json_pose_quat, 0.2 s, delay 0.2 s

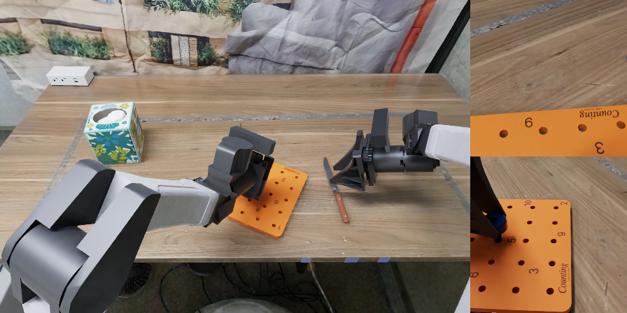R 441 -231 60, 38 83 -41, 91 -42 -2, 42. L 448 -39 42, 74 -48 -46, -55 -83 -2, 31. Camera -14 25 611, 69 -2 -72, -4 -100 -1
{"right": {"position": [0.441, -0.231, 0.060], "rotation": [0.299, -0.711, -0.447, -0.454], "gripper": 0.042}, "left": {"position": [0.448, -0.039, 0.042], "rotation": [0.142, 0.817, -0.253, 0.498], "gripper": 0.031}}

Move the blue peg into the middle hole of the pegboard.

{"right": {"position": [0.441, -0.231, 0.061], "rotation": [0.299, -0.710, -0.447, -0.454]}, "left": {"position": [0.449, -0.040, 0.037], "rotation": [0.143, 0.817, -0.253, 0.499], "gripper": 0.000}}
